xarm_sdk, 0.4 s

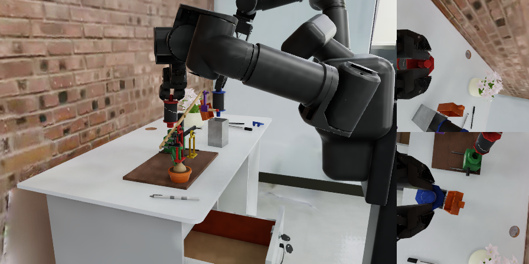R 440 -312 247, 31 3 -95, 10 -99 0, 26. L 569 -123 229, 43 -68 -60, -86 -51 -4, 16. Camera 55 958 423, 34 -90 -27, -94 -35 0
right.set_servo_cartesian([439.7, -312.1, 246.7, -180.0, -18.0, 5.8])
right.set_gripper_position(265)
left.set_servo_cartesian([569.0, -122.7, 228.7, -176.2, -53.3, -62.3])
left.set_gripper_position(165)

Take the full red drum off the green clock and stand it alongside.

right.set_servo_cartesian([439.7, -312.1, 246.9, -179.9, -18.0, 5.7])
right.set_gripper_position(0)
left.set_servo_cartesian([562.3, -67.2, 225.0, -167.2, -51.5, -79.0])
left.set_gripper_position(0)
